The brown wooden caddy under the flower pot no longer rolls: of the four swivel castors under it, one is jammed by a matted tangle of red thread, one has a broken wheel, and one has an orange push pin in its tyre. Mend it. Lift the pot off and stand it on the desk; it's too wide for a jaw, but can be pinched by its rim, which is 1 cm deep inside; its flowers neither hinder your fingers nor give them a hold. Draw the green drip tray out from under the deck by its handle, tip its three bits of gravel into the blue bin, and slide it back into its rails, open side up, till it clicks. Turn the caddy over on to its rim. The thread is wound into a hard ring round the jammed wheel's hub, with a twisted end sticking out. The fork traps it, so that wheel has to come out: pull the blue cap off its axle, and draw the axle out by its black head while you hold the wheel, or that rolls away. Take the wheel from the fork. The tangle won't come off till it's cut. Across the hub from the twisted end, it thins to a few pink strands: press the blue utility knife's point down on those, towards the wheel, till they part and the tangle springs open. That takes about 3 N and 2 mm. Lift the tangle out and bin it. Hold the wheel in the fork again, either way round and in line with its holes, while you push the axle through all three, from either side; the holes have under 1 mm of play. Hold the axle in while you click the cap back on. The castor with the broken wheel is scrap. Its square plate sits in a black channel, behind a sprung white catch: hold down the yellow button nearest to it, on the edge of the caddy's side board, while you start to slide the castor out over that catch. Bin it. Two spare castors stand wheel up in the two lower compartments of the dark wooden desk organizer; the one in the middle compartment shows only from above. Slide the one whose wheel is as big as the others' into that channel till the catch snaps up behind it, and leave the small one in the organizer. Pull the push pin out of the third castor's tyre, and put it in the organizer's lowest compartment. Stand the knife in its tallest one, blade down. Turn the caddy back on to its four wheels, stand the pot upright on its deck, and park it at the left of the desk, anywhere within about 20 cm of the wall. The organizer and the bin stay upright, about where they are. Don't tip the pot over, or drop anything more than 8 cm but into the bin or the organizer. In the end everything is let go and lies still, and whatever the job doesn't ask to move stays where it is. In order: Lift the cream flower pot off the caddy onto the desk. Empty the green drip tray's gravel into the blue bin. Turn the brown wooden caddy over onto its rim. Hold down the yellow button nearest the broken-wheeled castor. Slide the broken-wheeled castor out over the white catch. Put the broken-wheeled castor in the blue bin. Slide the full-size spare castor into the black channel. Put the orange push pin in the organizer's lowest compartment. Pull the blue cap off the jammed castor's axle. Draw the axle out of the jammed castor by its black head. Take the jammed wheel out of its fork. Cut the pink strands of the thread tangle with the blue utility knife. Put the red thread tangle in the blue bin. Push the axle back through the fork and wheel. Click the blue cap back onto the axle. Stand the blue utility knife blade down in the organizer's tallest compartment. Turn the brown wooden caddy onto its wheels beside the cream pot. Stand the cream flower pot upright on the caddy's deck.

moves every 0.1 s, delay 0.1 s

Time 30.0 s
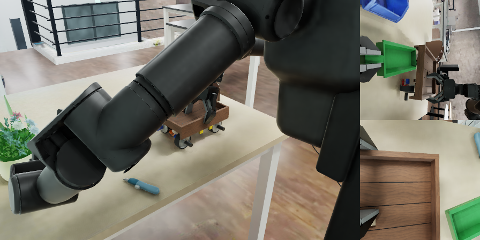C528 R512614473475595479435500576084e599553503 L449612431553526580583500445014e473552348

L504505501500503501490
L508504503500503501490
L509504504501503500490
L507503503501503499490
L506503503
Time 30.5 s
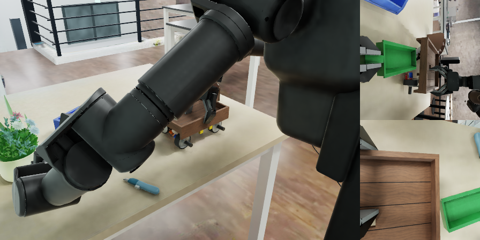C528 R512614473475595479435500576084e599553503 L452615432558526577580500440014e474556352

L505503503500502500490
L506503502
L506503502500502500490
L504502501
L502501500
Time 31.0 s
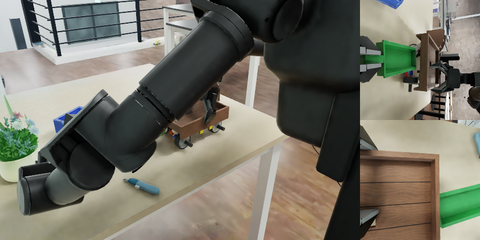C528 R512614473475595479435500576084e599553503 L454616433560526575578500437014e474557354

hold
hold
L503500501
L505499502501500500490
L505499501
L505500501
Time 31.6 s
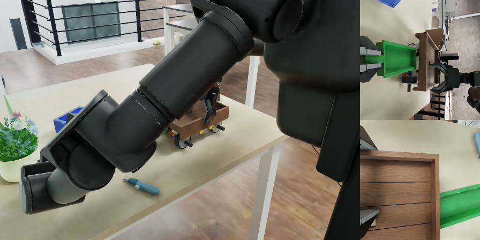C528 R512614473475595479435500576084e599553503 L455616434561525575578501437014e474557353

L506499502501500500490
L505500501
L503499499500501500490
L502497498500502500490
L501498499500504500490
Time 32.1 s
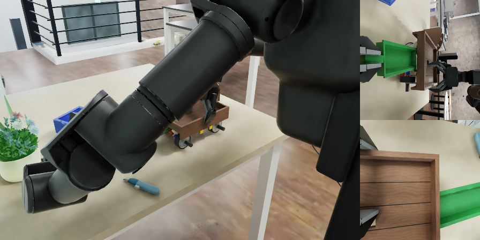C528 R512614473475595479435500576084e599553503 L457615434561525575577502437014e474557353

L499500502500505500490
L500500504500504500490
L502501505500503500490
L502501506500503500490
L503501507500504500490
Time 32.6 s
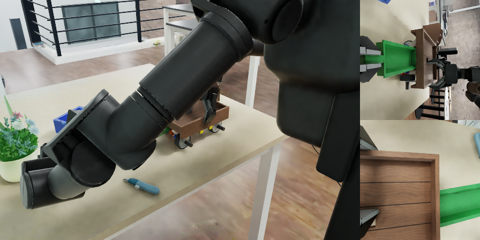C528 R512614473475595479435500576084e599553503 L456614436565525572574502433014e474558357

L502501506499504500490
L503501506499503499490
L503501506500503499490
L502501505500503500490
L502501503
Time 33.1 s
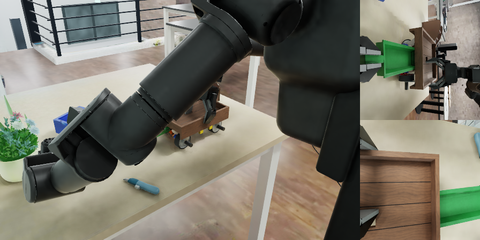C528 R512614473475595479435500576084e599553503 L456614439568524569570502429014e474560362

L502501501
L502501500
L502501500
L502501500
L502501500
L502501500
L502501500
L502501499
L501501499
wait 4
L502501504500502500490
L504501510500504500490
L513500518500504500490
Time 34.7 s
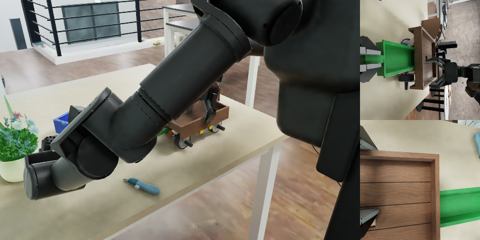C528 R512614473475595479435500576084e599553503 L457615441570525567569502427014e474560364

L519500524500504500490
L525499525
L528499526
L522498518
L522499517
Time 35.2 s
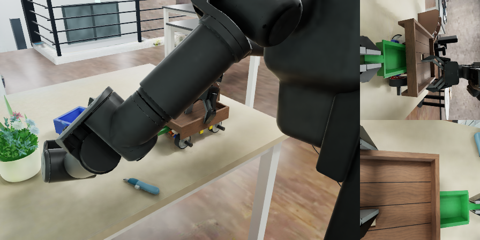C528 R512614473476595479435500576084e599553503 L468615453573525564565502424014e474561366

L522500518
L522500517
L513500509
L511500507
L512500509
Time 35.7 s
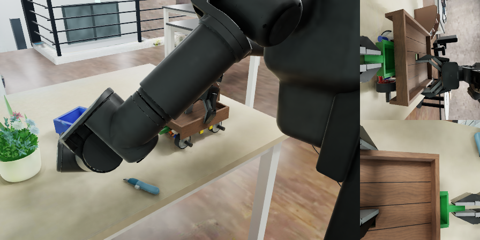C528 R512614473476595479435500576084e599553503 L476615460573525564565502424014e474561365

L512500509
L510500507
L509500506
L508500506
L508500506
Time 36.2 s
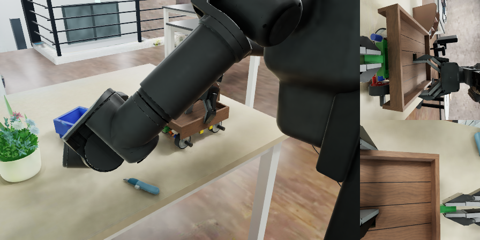C528 R512614473476595479435500576084e599553503 L479614463573525564565502424014e474561366

L508500505
L507500505
L506500504
L504501502
L504501502
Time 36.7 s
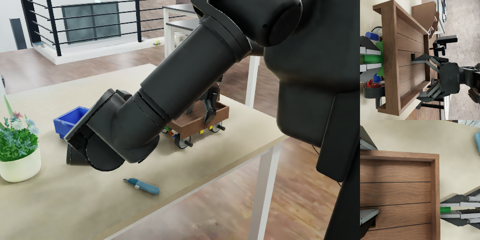C528 R512614473476595479435500576084e599553503 L481614465573525564565502424014e475562366

L503500501
L503500501
L504500501
L504500501
L503500501
L503500501
L503500501500500499514
L504501501500500499514
L503500501500500499513
L498500501
L497499501
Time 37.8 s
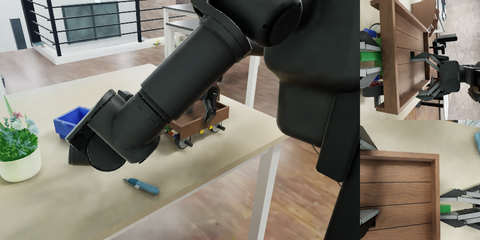C528 R512614473476595479435500576084e599553503 L483615465574525563564502424027e475562366

L497499501
L497499501
L497499501
L486495492500498500510
L476492483500499500510
R500492499 L473489479501499500514
R500483499 L475487480502499499509
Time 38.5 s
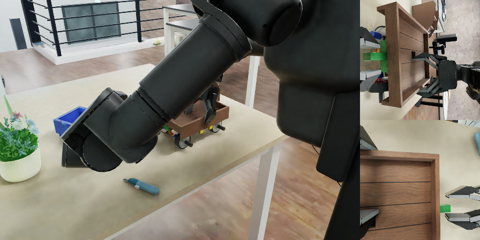C528 R512614473476595479435500576084e600553504 L478613460574524563565502424037e474560364

R501475500497500504490 L491487490503500497518
R499470502495500509490 L506489502503500495514
R503474504492501513490 L517488507504501494522
R507479501489500515490 L517488508505501494515
R509482502488500516490 L516488508505500494522
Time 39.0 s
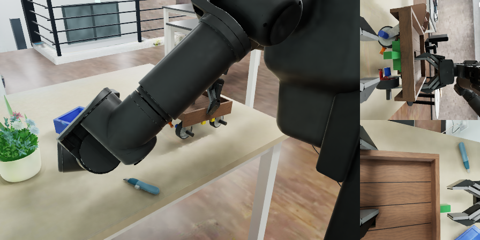C528 R515604473466589470435501576084e609554505 L478607458576516563564501423063e474560362

R510482503488501516490 L517488508505501494515
R509482503488501516490 L517488508504501494522
R510481503488501516490 L517488508504501494515
R510482503488501516490 L517488508504500494513
R510483503489501516490 L517489508505500494506e510510502
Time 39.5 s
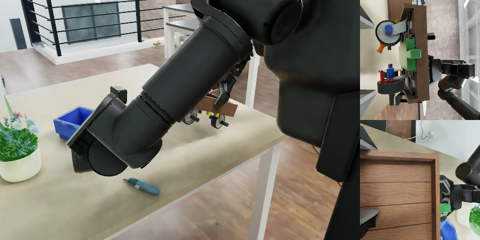C528 R520596473442565451436500576084e635557499 L488601462578502563563500422093e477563363

R509487503489501515490 L517489508505501494500e511510503
R509489503488501515490 L516489508504501494500
R509491503488501515490 L516489509503500495500
R509492503488501515490 L516491510503500496500
R509492502488501516490 L517492511503501496500
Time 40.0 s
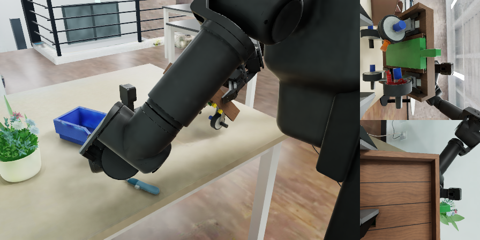C528 R524592474429540442437500577084e647559492 L496596466579492561561500421096e480566364

R509492502488501516490 L517493511502500497500
R508491501487501516490 L517494512
R507491502487501516490 L517496512
R507491503489501515490 L516497512
R505491503491501513490 L513496510
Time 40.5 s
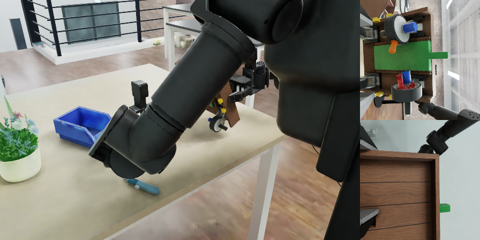C528 R529591475422508438438501578084e650564484 L505594472578488561561500421096e482568366

R504491503492500511490 L510496509
R501491502495500507490 L506498506e505504504
R501492502497501506490 L504498505e505504503
R501490502497501507490 L503498505
R502491502496500507490 L504498505
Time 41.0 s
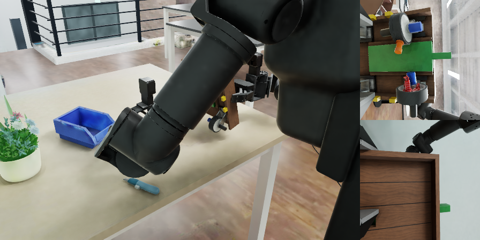C528 R532590475422491439438501579084e648569478 L509593475579488560561500421096e484570367

R502491502496500507490 L504498505
R501491502497500507490 L504498504
R501491502497500507490 L505499504
R501491502497501506490 L503499504
R500492502499501504490 L501499503
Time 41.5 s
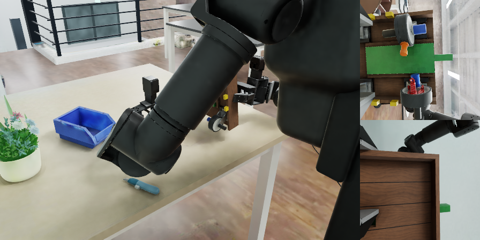C528 R533589475423481439438502578084e646571476 L511592476579488561561500421096e484570368

R499493502 L499499502
R499492502
R499492502
R499492502
R499492502
R499492502
R499491501
R499491502
R499493501
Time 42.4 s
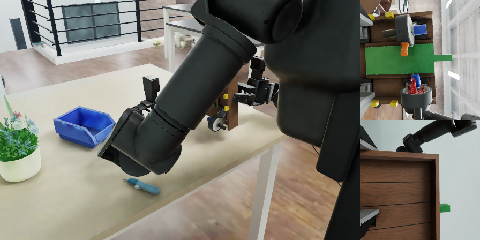C528 R533589475423480440438501579084e645571475 L511592477578488561561500421096e485571369

R499493501
R499494501
R499494501 L512500509
R499494501 L524499517501500499500
R499494501 L528498517
R499494501 L517499510
R499495500 L512498509
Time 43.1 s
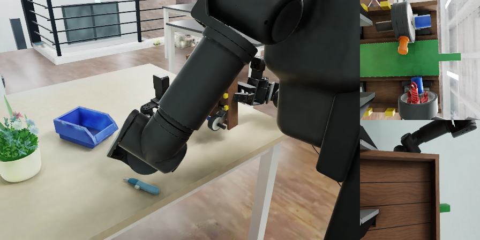C528 R533588476423480440438501579084e645571475 L520592483578486561561500421096e487573372

R499495500 L513498510
R499495500 L514497509
R499495500 L511497507
R499496500 L509497506
R500497501 L508498505
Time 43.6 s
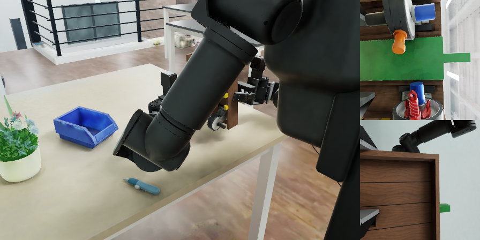C528 R533588475423479440438500579084e645571475 L525591487578487561562500421096e489574375

R500498501 L507498504
L506499503
L506498503
L506498504
L504498503
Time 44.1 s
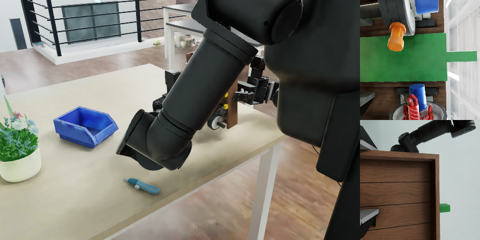C528 R533587476423479440438500579084e645571475 L527591489578487561562500421096e490574376

L502499501
hold
L501500499500499500460
L501500499500499500460
L501501498500500500460
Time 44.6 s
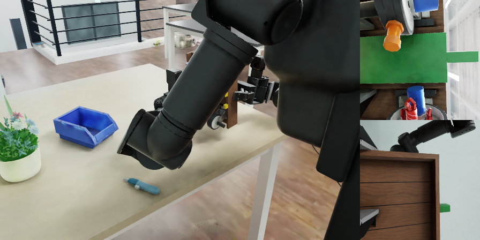C528 R533587476423479440438500579084e645571475 L528590490578486561562500422085e490574377

L500501499499500500460
L500501499499500500460
L500501499500500500460
hold
hold
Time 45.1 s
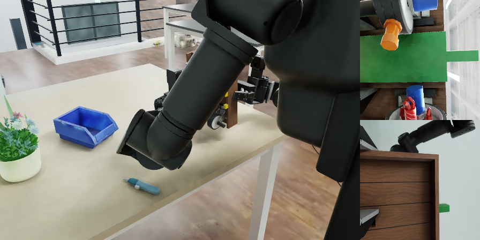C528 R533587476423479440438500579084e645571475 L528590490578487562562500422082e490574376

hold
hold
R500500500500500500514
R500500500500500500514
R500503500500500499512
R500506499 L500494502
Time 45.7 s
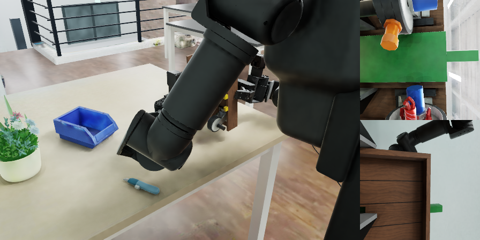C528 R533586476423478440438499579095e645571476 L528592489578488562562499422082e490574376

R500505499 L500494502
R501504499 L500495502
R501504499 L499495501
R512507508 L499495501
R523510516 L499495501
R528512524501502497500 L499495501
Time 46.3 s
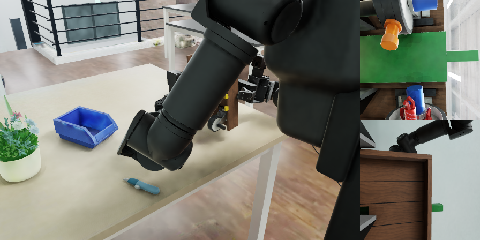C528 R537587479424478439438499578097e647570476 L528592489578488561562500421082e490575376

R528511525502503495500 L499496501
R529510525502504495500 L499497502
R520508516501503496500 L498497502
R520508516502503495500 L498498501501502502490
R524508522503505494500 L498498501501503505490
